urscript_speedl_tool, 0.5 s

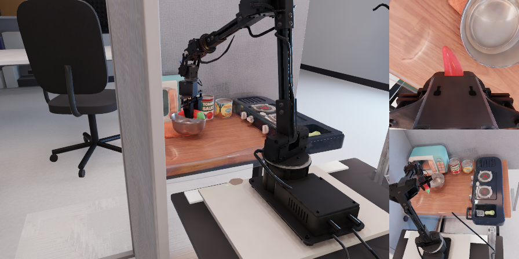R -7 264 768, 0 100 -2, 56 1 83, 22. Camera 366, 0 38 92, 100 0 0

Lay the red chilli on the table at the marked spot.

speedl(in_tool([-0.091, 0.171, 0.041, 0.01, 0.01, -0.42]), a=5)
rq_move(255)
